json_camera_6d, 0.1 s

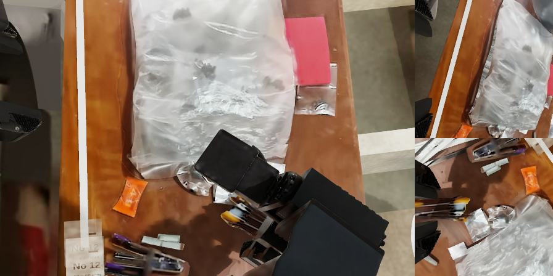R 74 111 870, -16 16 97, 55 -80 22, 32. L -217 -69 876, 49 7 87, 32 91 -26, 82. Camera 917, 0 -27 -96
{"right": {"position": [0.074, 0.111, 0.870], "rotation": [-0.817, -0.575, -0.042, 0.554, -0.802, 0.223], "gripper": 0.032}, "left": {"position": [-0.217, -0.069, 0.876], "rotation": [0.808, -0.405, -0.427, 0.321, 0.911, -0.257], "gripper": 0.082}}

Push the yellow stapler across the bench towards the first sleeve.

{"right": {"position": [0.039, 0.105, 0.871], "rotation": [-0.840, -0.541, -0.052, 0.517, -0.824, 0.231], "gripper": 0.022}, "left": {"position": [-0.217, -0.068, 0.876], "rotation": [0.808, -0.405, -0.427, 0.321, 0.912, -0.257], "gripper": 0.082}}
